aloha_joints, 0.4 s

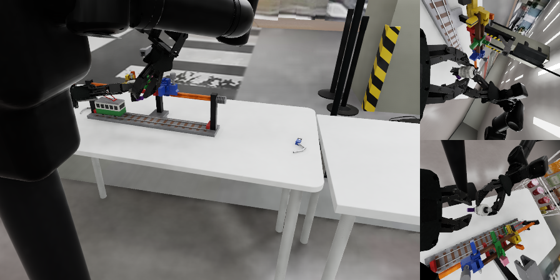R joints -74 -41 77 -99 -62 69 36, 440 -58 188, -8 50 -87, 90 -33 -27, 29. L joints -21 45 -62 -98 68 -12 -20, 456 -17 209, 48 -88 3, -81 -42 41, 35. Camera -420 -484 559, 84 19 -50, 22 -98 1
[-0.368, 0.788, -1.081, -1.713, 1.188, -0.208, -0.353, 0.42, -1.285, -0.709, 1.341, -1.728, -1.085, 1.207, 0.631, 0.34]

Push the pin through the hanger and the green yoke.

[-0.367, 0.788, -1.081, -1.713, 1.187, -0.209, -0.352, 0.00, -1.282, -0.705, 1.343, -1.723, -1.083, 1.204, 0.630, 0.00]
